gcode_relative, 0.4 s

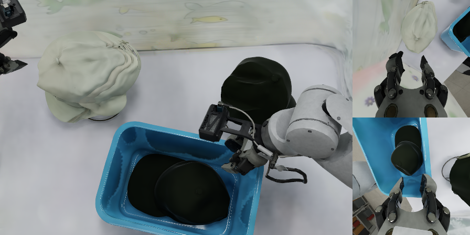R 358 -105 211, -6 47 -88, 86 -43 -28, 43. L 544 300 365, 33 -36 -87, -87 -48 -13, 43. Camera 201 15 1034, 29 -1 -96, -5 -100 0

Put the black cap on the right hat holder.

T1 G91 G1 X-31.3 Y64.0 Z-1.3 A-2.0 B-13.2 C1.4 S44.4
T2 G91 G1 X0.3 Y0.5 Z0.0 A0.0 B0.0 C0.0 S44.0
